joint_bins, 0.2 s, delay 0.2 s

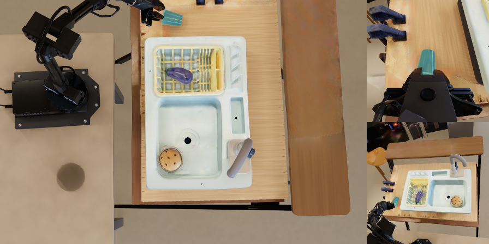R joints 57 6 37 -60 47 107, 251 197 38, 66 -12 -74, -14 -99 3, 21. Camera 274 -295 1229, 2 16 -99, 100 -8 0

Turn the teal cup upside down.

118 128 121 154 121 100 255
